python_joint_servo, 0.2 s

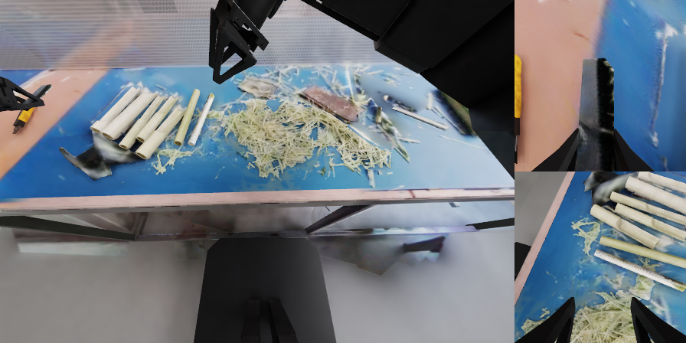R joints -87 14 74 -81 -97 40 67, 520 102 169, -18 64 -75, 96 29 1, 52. L joints 50 -85 -51 80 87 3 -46, 565 619 74, 67 11 -73, 17 -99 0, 29. Torso joints 140. Base. Camera 219 26 305, 50 0 -86, 0 -100 -1
right.servo_j([-1.524, 0.247, 1.291, -1.412, -1.686, 0.692, 1.169])
right.gripper.move(0.052)
left.servo_j([0.874, -1.483, -0.894, 1.391, 1.518, 0.055, -0.797])
left.gripper.move(0.029)
torso.move(0.140)
base.move(0.000, 0.000, 0.000)

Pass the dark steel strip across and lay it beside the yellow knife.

right.servo_j([-1.524, 0.247, 1.292, -1.412, -1.686, 0.692, 1.169])
left.servo_j([0.858, -1.442, -0.826, 1.321, 1.459, 0.095, -0.841])
left.gripper.move(0.000)
